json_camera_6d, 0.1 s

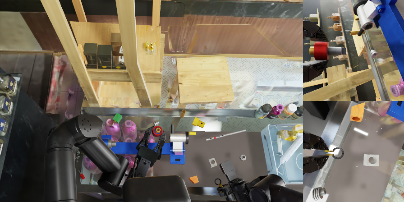R 326 403 1263, -9 25 97, 92 -35 17, 12. L 25 132 1196, 33 -69 65, -90 -44 0, 43. Camera 1342, 2 -39 -92
{"right": {"position": [0.326, 0.403, 1.263], "rotation": [-0.376, -0.905, 0.197, 0.923, -0.345, 0.172], "gripper": 0.012}, "left": {"position": [0.025, 0.132, 1.196], "rotation": [-0.284, 0.580, 0.763, -0.900, -0.437, -0.002], "gripper": 0.043}}

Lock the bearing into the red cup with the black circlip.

{"right": {"position": [0.326, 0.393, 1.244], "rotation": [-0.380, -0.904, 0.197, 0.921, -0.350, 0.171], "gripper": 0.000}, "left": {"position": [0.025, 0.132, 1.196], "rotation": [-0.284, 0.581, 0.763, -0.900, -0.437, -0.003], "gripper": 0.000}}
